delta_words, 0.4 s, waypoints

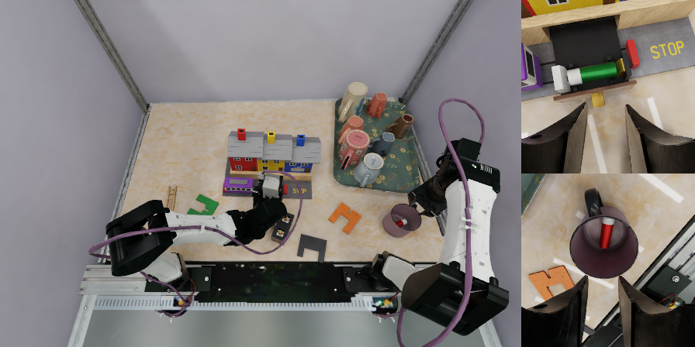R 428 702 281, 29 94 17, 50 0 -87, 28. L 8 795 351, 25 49 84, 96 -5 -26, 34. Camera 863, -3 87 50, 100 3 0

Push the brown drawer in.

R right 0 tipaway 0 close 1 L left 3 down 32 away 9 tipleft 2 open 1
